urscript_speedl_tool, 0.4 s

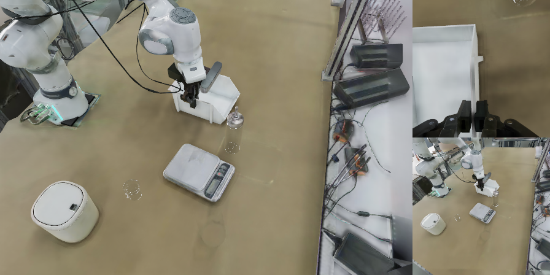R -49 755 756, 4 99 10, -43 11 -90, 3. Camera 836, -1 79 61, 100 1 0

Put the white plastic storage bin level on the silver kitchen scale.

speedl(in_tool([-0.001, 0.022, -0.066, 0.00, 0.00, 0.00]), a=5)
rq_move(255)
